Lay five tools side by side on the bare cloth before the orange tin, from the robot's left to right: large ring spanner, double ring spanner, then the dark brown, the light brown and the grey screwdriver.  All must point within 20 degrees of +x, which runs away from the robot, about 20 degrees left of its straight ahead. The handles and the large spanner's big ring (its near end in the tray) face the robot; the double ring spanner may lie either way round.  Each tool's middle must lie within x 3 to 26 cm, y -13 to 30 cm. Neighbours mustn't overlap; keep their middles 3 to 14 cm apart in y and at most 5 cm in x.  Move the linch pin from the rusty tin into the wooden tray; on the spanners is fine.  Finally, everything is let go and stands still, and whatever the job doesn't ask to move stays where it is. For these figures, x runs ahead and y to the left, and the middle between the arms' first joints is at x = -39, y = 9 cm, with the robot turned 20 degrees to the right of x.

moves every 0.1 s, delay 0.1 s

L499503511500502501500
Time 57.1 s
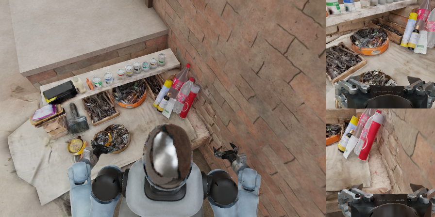C560 R596788357482559579597498524104e581748211 L429786361522556580596502472104e437752216

L498506521500503501500
L496511540500505502486e450515535
L494515553500507502486e438515550
L494518560499510503479
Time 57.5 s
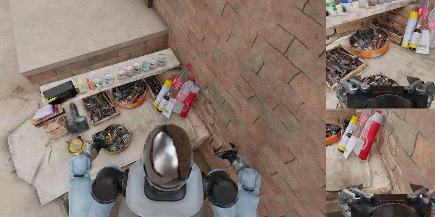C560 R596788357482559579597498524104e581748211 L428789372525557578594504467097e425756226

L493520562499509503486
L493519564500509503481
L493519564500509502487
L491519564499509503481e462494571
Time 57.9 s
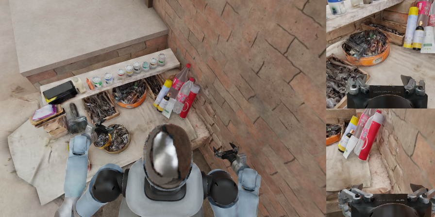C560 R596788357482559579597498524104e581748211 L425797400535558574588508453071e404761255

L491519564499509503487e467490572
L490520564499508503481
L491521564499508503487
L491519563499508503481
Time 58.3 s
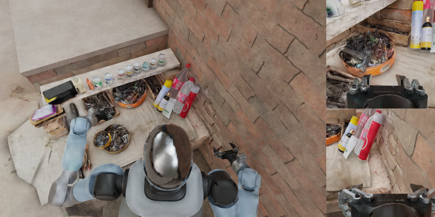C560 R596788357482559579597498524104e581748211 L423803422541560569581511443053e395759280

L490518563499508503487
L494519553499507502488
L498520544499505502494
L501519528499503502500
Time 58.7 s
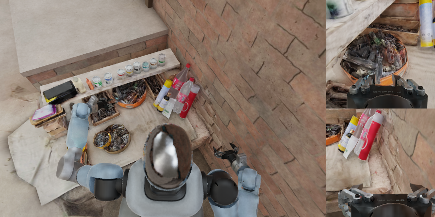C560 R596788357482559579597498524104e581748211 L422811444546562563573513434035e397757306

L503515518500503501500
L501509507
L500504502
hold
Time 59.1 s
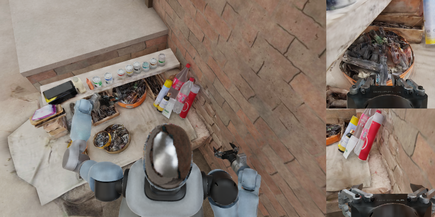C560 R596788357482559579597498524104e581748211 L422815451547563562571514431034e402756316

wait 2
L504507504499501500500
L507514508498502501500
L508516509
L505515508
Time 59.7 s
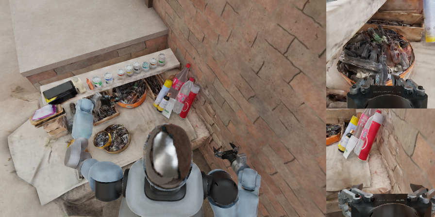C560 R596788357482559579597498524104e581748211 L424819453548564560570514430034e403756320

L502513506
L502511505
L501509505
L502509505
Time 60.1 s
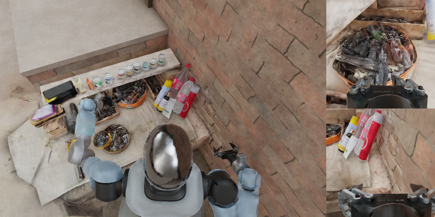C560 R596788357482559579597498524104e581748211 L426823455548564560569514429034e406756323

L501506503500500500467
L500502501500500500467
L499500500500500500477
L499500500500500500479
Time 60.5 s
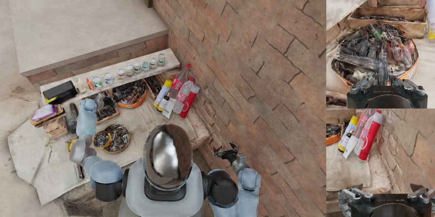C560 R596788357482559579597498524104e581748211 L426825456548564560569514429022e407757324

L499500500500500500479
L499500500500500500479
L498490496500495500490
L497479492499490500490
L520475484499484499490
L544477479499479498490
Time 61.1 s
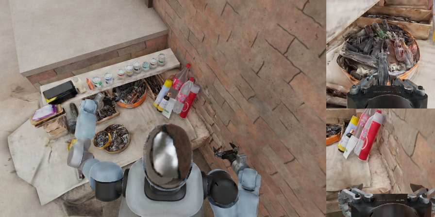C560 R596788357482559579597498524104e581748211 L424820454537566565580512442022e407761316

L565485470499478498490
L568487469500477498490
L566490467500476497490
L559501458496471500490e476481505
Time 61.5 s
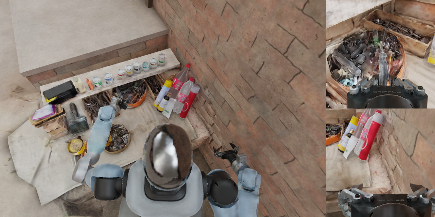C560 R596788357482559579597498524104e581748211 L444815447522564573593509465022e411769304

L575513443492470499490e513508504
L583517434491470498490
L588517432492474497490e561538496
L591517432493479496490e566537493
